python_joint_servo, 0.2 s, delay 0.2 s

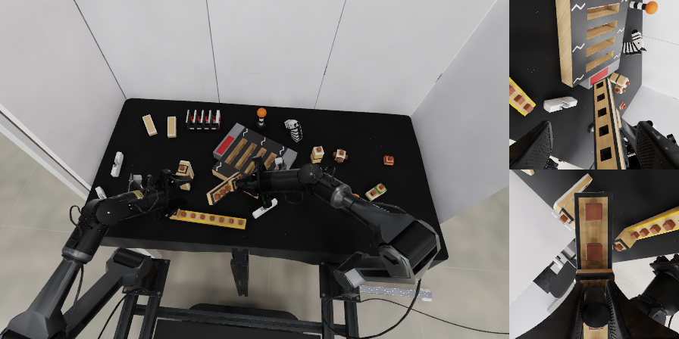R joints 38 79 -49 71 35 40, 213 11 193, 18 84 -52, -72 -25 -65, 16. L joints -17 37 -36 -36 48 -58, 171 163 224, 54 -61 -58, 56 -25 79, 62. Camera -158 -24 922, 50 0 -87, 3 -100 2
right.servo_j([0.656, 1.378, -0.849, 1.231, 0.606, 0.693])
right.gripper.move(0.016)
left.servo_j([-0.289, 0.638, -0.630, -0.621, 0.846, -1.013])
left.gripper.move(0.062)

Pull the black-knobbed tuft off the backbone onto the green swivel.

right.servo_j([0.708, 1.359, -0.856, 1.392, 0.554, 0.793])
right.gripper.move(0.000)
left.servo_j([-0.348, 0.837, -0.674, -0.867, 0.778, -1.278])
